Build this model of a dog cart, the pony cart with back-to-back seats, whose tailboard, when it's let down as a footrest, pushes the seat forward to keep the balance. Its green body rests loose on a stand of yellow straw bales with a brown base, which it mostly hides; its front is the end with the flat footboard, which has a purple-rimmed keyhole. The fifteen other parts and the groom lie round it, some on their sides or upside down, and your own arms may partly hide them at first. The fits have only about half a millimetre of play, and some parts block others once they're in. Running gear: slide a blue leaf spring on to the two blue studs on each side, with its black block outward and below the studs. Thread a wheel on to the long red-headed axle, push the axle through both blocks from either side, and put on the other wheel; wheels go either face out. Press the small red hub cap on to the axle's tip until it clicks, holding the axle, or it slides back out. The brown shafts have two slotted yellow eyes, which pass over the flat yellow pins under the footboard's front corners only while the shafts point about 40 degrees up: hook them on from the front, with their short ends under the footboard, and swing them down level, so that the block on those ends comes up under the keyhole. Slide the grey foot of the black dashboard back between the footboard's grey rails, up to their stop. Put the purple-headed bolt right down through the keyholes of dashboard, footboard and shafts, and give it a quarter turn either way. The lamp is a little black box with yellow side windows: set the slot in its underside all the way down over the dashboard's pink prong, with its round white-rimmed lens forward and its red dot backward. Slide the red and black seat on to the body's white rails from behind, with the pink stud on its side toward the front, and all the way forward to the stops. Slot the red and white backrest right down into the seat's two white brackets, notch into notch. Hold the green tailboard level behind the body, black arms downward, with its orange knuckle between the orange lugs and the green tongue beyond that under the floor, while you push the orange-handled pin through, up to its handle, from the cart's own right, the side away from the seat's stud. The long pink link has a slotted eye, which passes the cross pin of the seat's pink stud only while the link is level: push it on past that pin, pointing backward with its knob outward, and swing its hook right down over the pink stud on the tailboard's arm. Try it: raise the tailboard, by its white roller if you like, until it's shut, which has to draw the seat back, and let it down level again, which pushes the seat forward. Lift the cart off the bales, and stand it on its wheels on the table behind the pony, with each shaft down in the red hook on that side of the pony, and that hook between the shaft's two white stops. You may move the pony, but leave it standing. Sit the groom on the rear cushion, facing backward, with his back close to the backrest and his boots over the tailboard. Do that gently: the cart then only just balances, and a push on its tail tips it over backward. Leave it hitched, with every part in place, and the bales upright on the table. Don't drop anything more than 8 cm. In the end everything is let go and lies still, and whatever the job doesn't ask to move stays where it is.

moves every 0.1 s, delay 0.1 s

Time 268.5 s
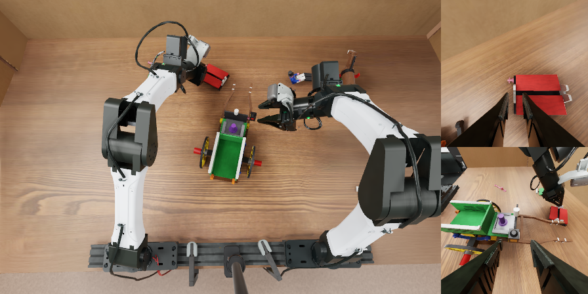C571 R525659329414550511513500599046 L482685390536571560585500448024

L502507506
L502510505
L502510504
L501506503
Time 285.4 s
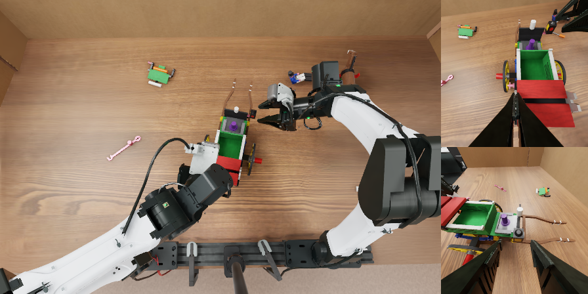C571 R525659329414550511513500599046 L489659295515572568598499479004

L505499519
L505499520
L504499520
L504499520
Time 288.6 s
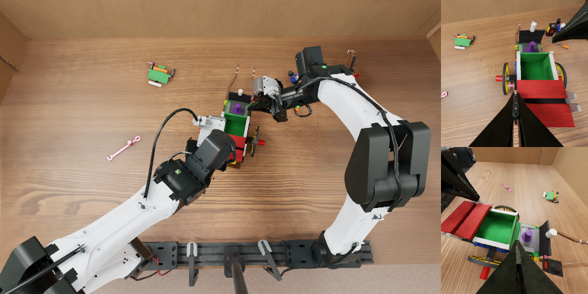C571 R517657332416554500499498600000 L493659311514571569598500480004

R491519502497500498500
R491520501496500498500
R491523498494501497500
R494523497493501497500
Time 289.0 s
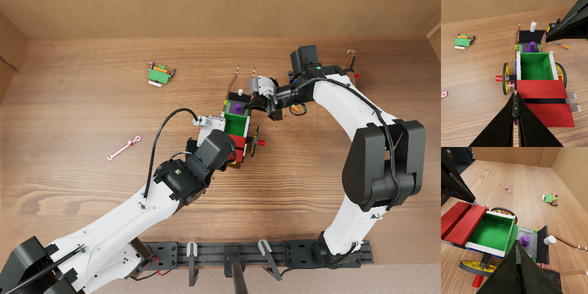C571 R515658333415553501498494600000 L493659311514571569598500480004

R495523496493501497500
R494524497494501497500
R493524496494501497500
R495523495493500497500
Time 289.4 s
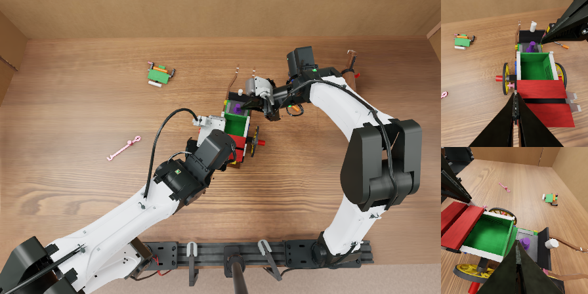C571 R513659334416554501498494600000 L493659311514571569598500480004

R498521496493500497500
R499520497494501498500
R499518497494501498500
R499517497494501498500
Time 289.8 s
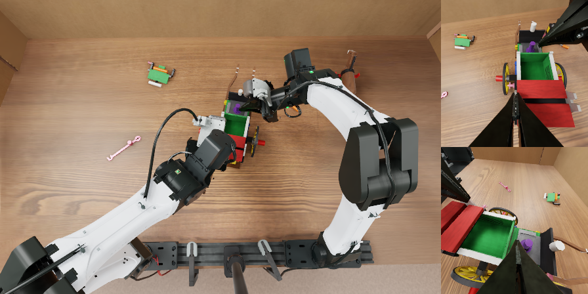C571 R512661333416554500498496600000 L493659311514571569598500480004

R499515497495500498500
R500510498497500498500
R500504498
hold
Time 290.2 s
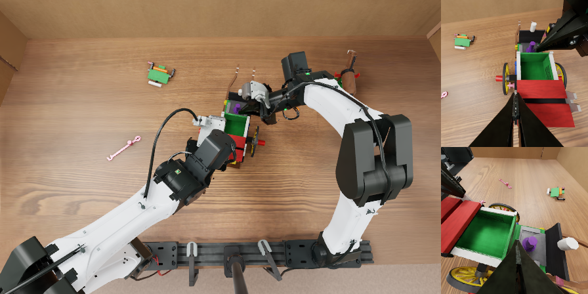C571 R512665333417555499498500600000 L493659311514571569598500480004

hold
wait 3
R500499498
R499500497
R499499495
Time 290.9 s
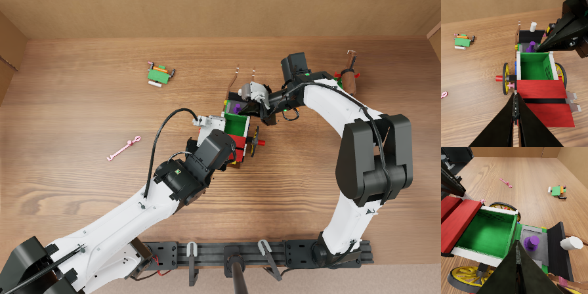C571 R512666332417556498498501600000 L493659311514571569598500480004

R498497494
R498495495
R497493492
R497491490
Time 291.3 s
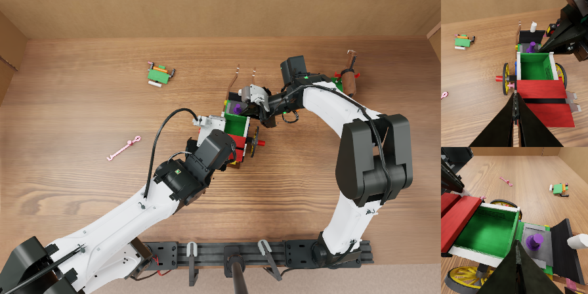C571 R512667331417556498499502600000 L493659311514571569598500480004

R497491489
R496491488
R495491486
R494491485
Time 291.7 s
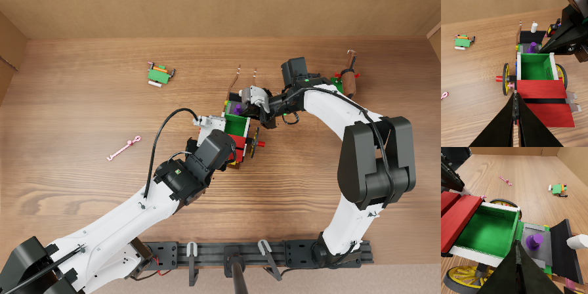C571 R512667331417556500500500600000 L493659311514571569598500480004

R493491483
R500500500500500500500
hold
hold
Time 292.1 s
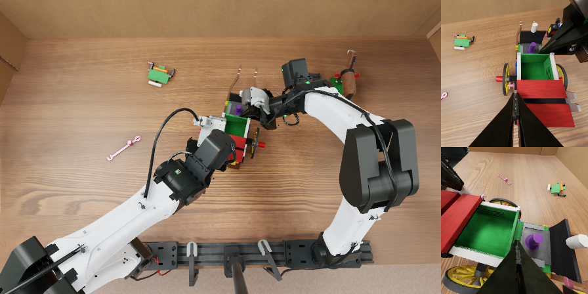C571 R513667331418557502501498600000 L493659311515571568598500479004

hold
L500500498
L501500496500500500498
R499499498 L501500493
R499499496 L500500491
R498499493 L499500488
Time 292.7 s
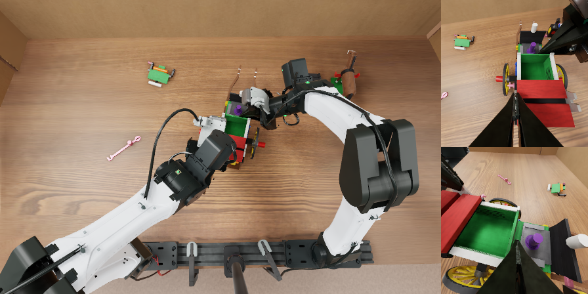C571 R513667331418558502501498600000 L493659311514571569598500479004

R497499490 L497500486
R496499486 L497500484
R497498482 L497499482
R497497480 L496500481
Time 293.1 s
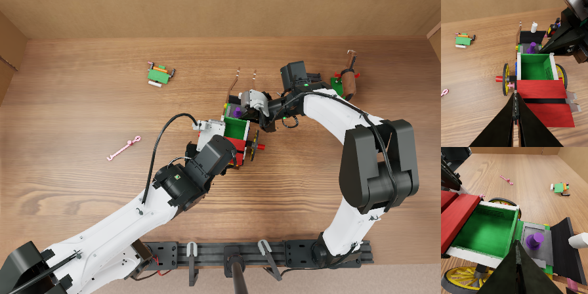C571 R512668328418557500500500600000 L493659308514571569598500480004

R497497480 L496500481
R497496481 L495500482
R497496481 L496499483
R498496486 L497499487
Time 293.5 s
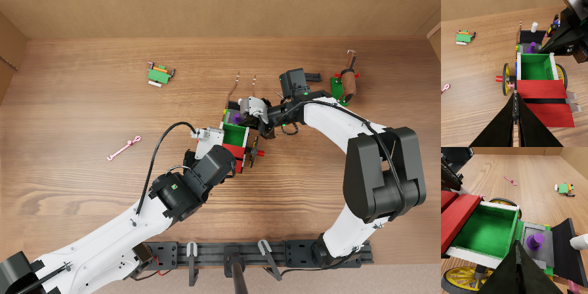C571 R511668323417556500500500600000 L492659303514571569598500479004

R497496487 L497499488
R497496488 L497500489
R497496487 L496499489
R497496487 L496499489
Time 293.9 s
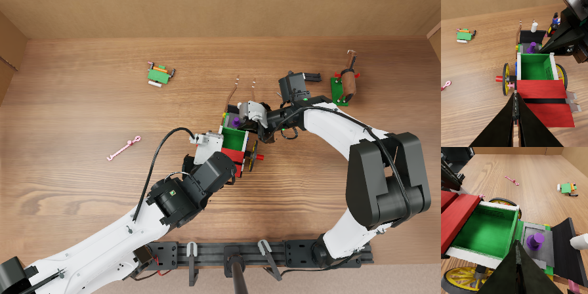C571 R511668320418557500501501600000 L492659301514571569598500480004

R497496487 L497499489
R498496488 L497499490
R498496489 L497499492
R498496491 L498499493
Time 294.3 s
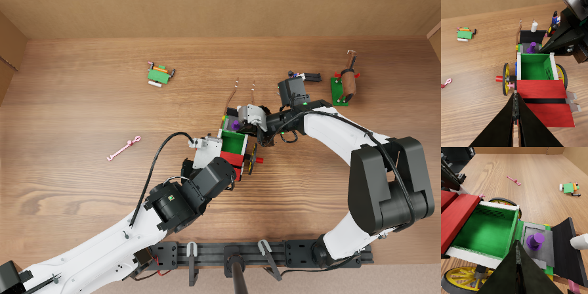C571 R510668318418557500501501600000 L491659298514571569598500479004

R498496492 L498499494
R498496492 L498499495
R498496493 L498499496
R498496493 L498499496
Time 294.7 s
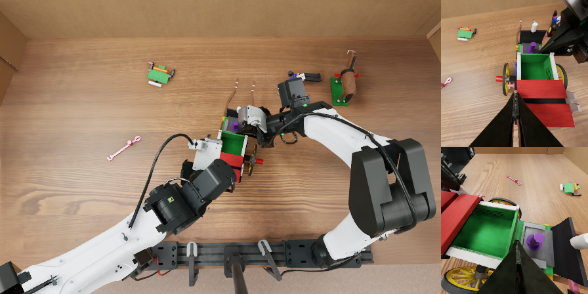C571 R510668317418557500501501600000 L491659298514571569598500480004

R498496494 L499499496
R499496494 L498499497
R499496496 L499499498
R499496498
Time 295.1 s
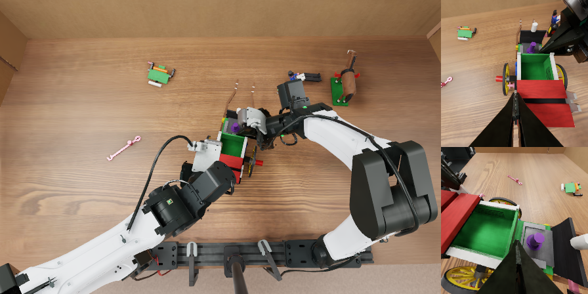C571 R510668316418558500501501600000 L491659297514571569598500479004

R499496499
R499496499
R499496499
R499496500
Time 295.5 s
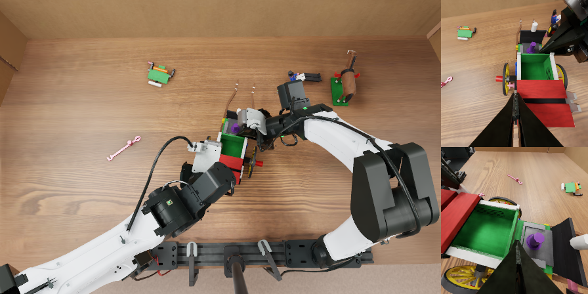C571 R510668316419558501501500600000 L491659296515571568598500479004

R499496500
R499497500
R498497500 L500499501500500500518
R499497500 L500499501500500500518
R499497500 L501500500500501500512
R499497500 L503503499498502500500
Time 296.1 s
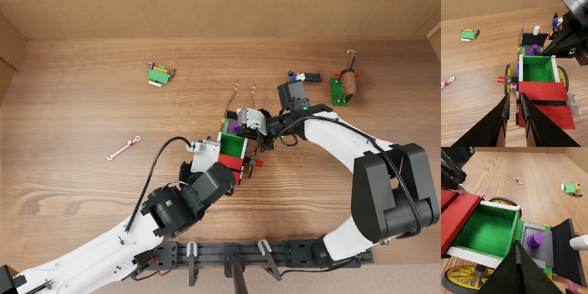C571 R510668315419558501501500600000 L490658297513570570598501481020

R499498501 L503503498498503500500
L503504498498503500500
L503503498498503499500
L502503499498502500500
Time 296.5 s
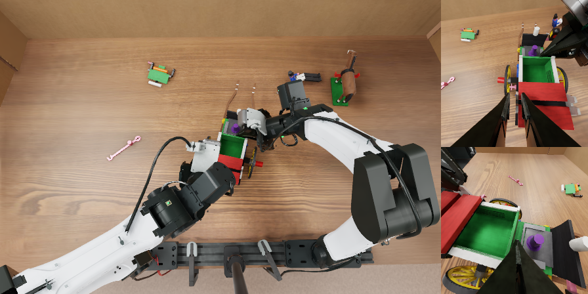C571 R510668315418558501501500600000 L490658297514570570598500481020

L501500494
L500497490
L498493484500502500500
L499487481
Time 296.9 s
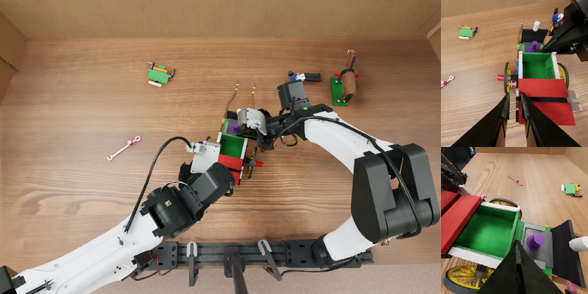C571 R510668315418558501501500600000 L490659295514572568598501479020

L501489477
L503495476
L507501478502497498492
L508504482502496498492
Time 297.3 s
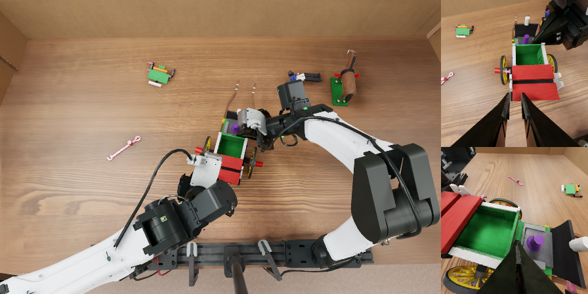C571 R510668315418557500500500600000 L491657287518572567597500474018

L504505488502495499500
L502509492501495500500
L502511494501496501500
L503512495501497501500
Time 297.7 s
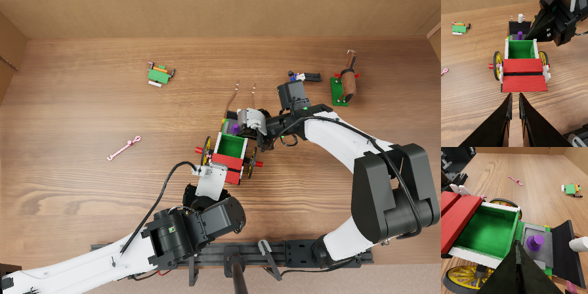C571 R510668315418557500500500600000 L494657283519571568597498475013

L502512495501497502500
L500511496502497502500
L500511498502497502500
L500511500502498502500
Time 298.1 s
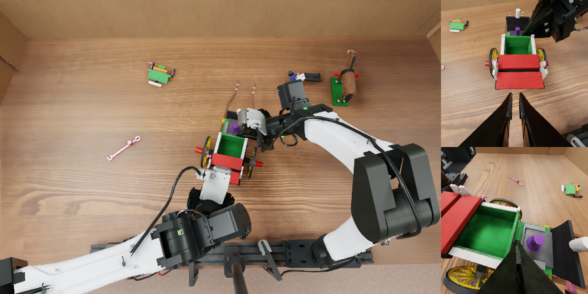C571 R510668315418557500500500600000 L496660281518571568597498476013

L500512500501498502500
L499512499501498502500
L498510498
L497507498501499503500
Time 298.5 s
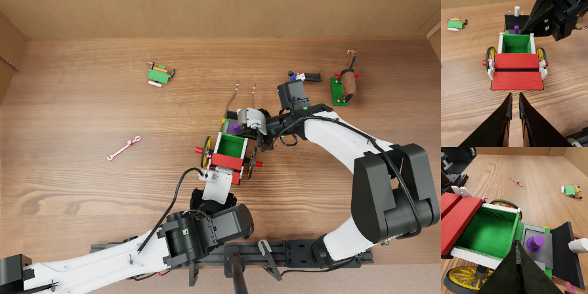C571 R509667315418557500500500600000 L498661281518571568597497477013

L496506499501499503500
R501502501 L496505499
R501502501 L496506499501499503500
R501502501 L496505499
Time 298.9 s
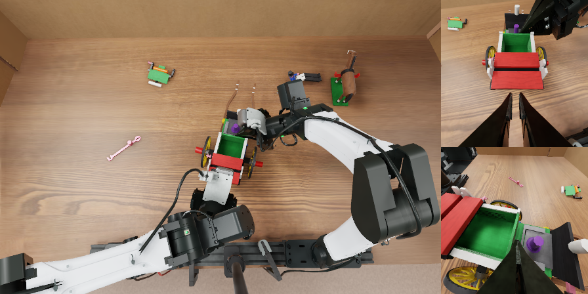C571 R509667315418557500500500600000 L498662281518571568597498477013

R501502501 L497503500
R501502501
R501501501
hold
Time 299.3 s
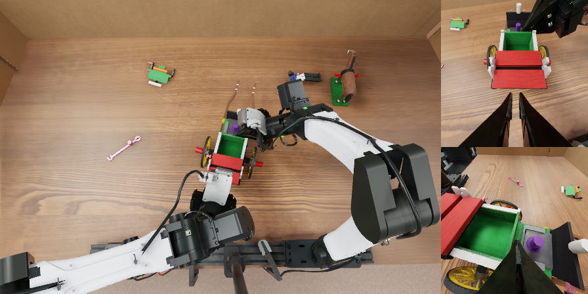C571 R509667315418557500500500600000 L497663281516571569598499478013

hold
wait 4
L500502501
L500504502500501500500
L500505503
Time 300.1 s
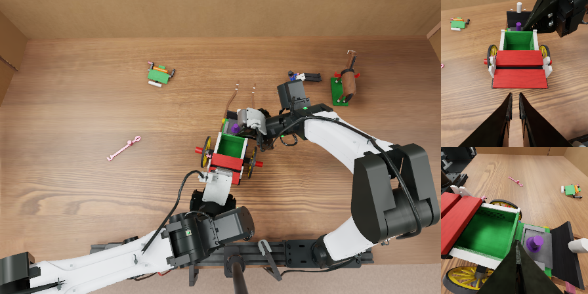C571 R509667315418557500500500600000 L497663281516571569598500478013

L502503504
L502501506
L502501507
L502501507
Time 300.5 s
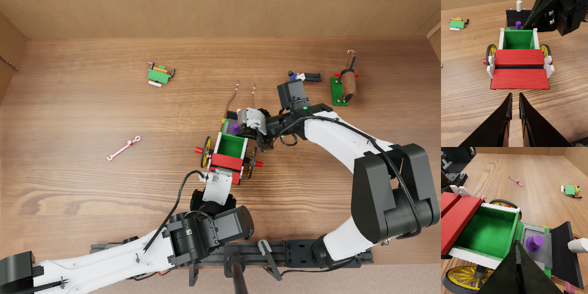C571 R509667315418557501500500600000 L497664282516570569597500478013

L502501507
L503500508
L503500510
L504499510
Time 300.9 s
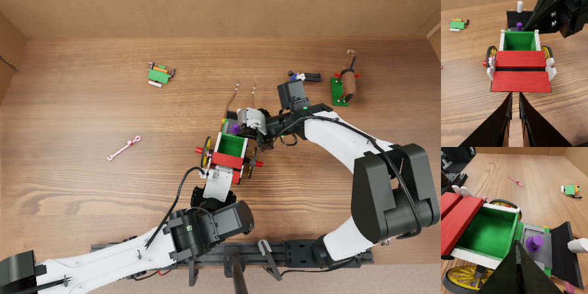C571 R509667315418557501500499600000 L497665284515570569598500478013

L504498511
L505498509
L506497509
L507496510
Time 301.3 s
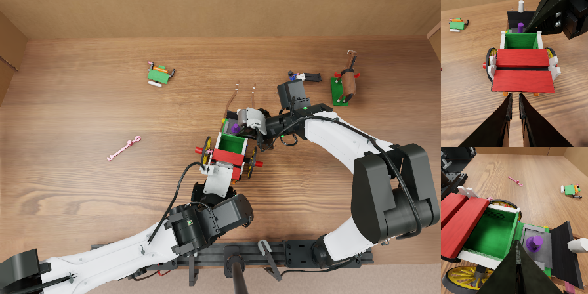C571 R509667315418557501500499600000 L497666286515571569598501478013

L506495510
L507494510
L508492511500502497500
L508492511500502497500
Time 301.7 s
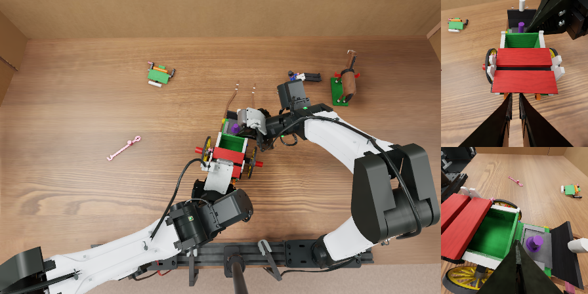C571 R509667315418557501500500600000 L497667288514571569598502478013

L509491512501502497500
L510491512501501497500
L510491511501501497500
L511489512501501497500
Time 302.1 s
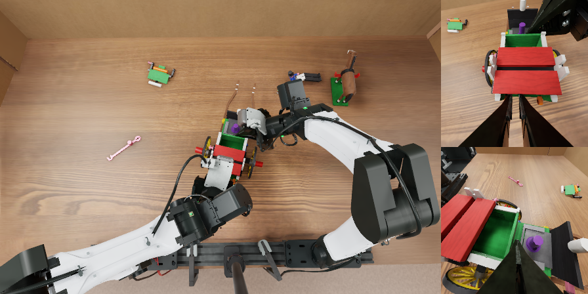C571 R509667315418557501500500600000 L497668290513572568597503478013

L512487514501501496500
L512485514502501495500
L513484514502502495500
L513485515502502495500
